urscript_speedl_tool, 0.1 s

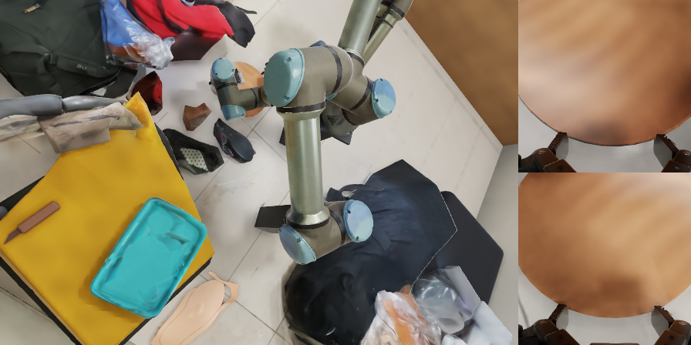R 612 1213 601, -34 93 -14, -39 -1 92, 87. L 395 1209 511, 27 95 12, 37 1 -93, 88. Camera 1247, 43 89 14, 90 -43 0

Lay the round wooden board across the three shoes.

speedl(in_tool([0.049, 0.020, -0.060, 0.03, 0.30, -0.22]), a=5) # right
rq_move(0) # right
speedl(in_tool([0.004, 0.027, -0.088, 0.13, -0.03, -0.19]), a=5) # left
rq_move(0) # left
